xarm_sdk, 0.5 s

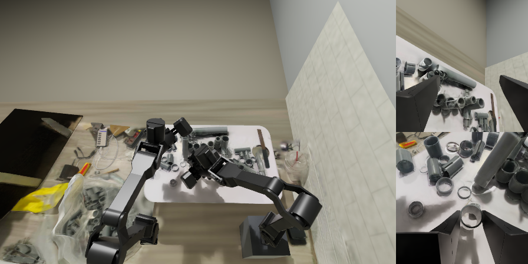R 260 60 62, 44 51 -74, 70 -71 -7, 23. L 358 118 211, 81 -34 -49, 10 -73 67, 72. Camera -114 30 914, 54 1 -84, 0 -100 -2
right.set_servo_cartesian([260.3, 60.3, 62.2, -174.9, -42.1, 41.4])
right.set_gripper_position(224)
left.set_servo_cartesian([357.5, 118.0, 211.1, 125.7, -33.8, 45.3])
left.set_gripper_position(708)

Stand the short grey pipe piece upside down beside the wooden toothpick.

right.set_servo_cartesian([267.6, 42.0, 85.7, -155.3, -43.0, 14.8])
right.set_gripper_position(184)
left.set_servo_cartesian([346.0, 90.7, 200.2, 117.8, -23.6, 49.5])
left.set_gripper_position(656)
